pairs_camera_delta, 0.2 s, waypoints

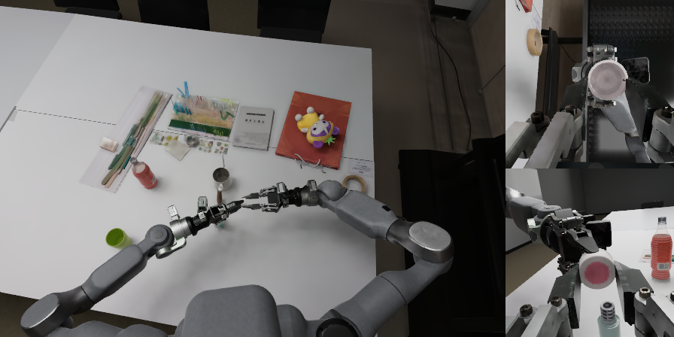R -26 117 1061, -99 10 -3, -10 -88 46, 30. L -40 122 1059, 90 -38 19, -1 -46 -89, 30. Camera 1238, -2 -46 -89

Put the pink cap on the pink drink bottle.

R: grip=-6 | L: rotation rx=+0.0 ry=-0.1 rz=+0.0 grip=+18
